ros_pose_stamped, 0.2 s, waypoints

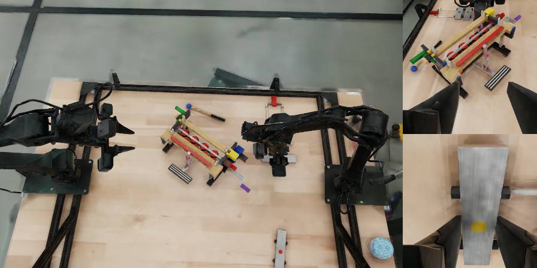R 99 -254 16, 0 -26 -97, 100 0 0, 28. L 47 229 244, 16 -79 -59, -99 -14 -8, 42. Camera -305 29 1070, 42 0 -91, 3 -100 2
right_pose: {position: {x: 0.0988, y: -0.2544, z: 0.0156}, orientation: {x: 0.700, y: 0.702, z: -0.092, w: 0.091}}
right_gripper: {position: 0.0277}
left_pose: {position: {x: 0.0473, y: 0.2286, z: 0.2438}, orientation: {x: 0.659, y: -0.598, z: 0.366, w: 0.270}}
left_gripper: {position: 0.0419}

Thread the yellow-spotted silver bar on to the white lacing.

right_pose: {position: {x: 0.1047, y: -0.2544, z: 0.0156}, orientation: {x: 0.699, y: 0.703, z: -0.095, w: 0.093}}
right_gripper: {position: 0.0000}
left_pose: {position: {x: 0.0473, y: 0.2286, z: 0.2438}, orientation: {x: 0.659, y: -0.599, z: 0.366, w: 0.271}}
left_gripper: {position: 0.0422}
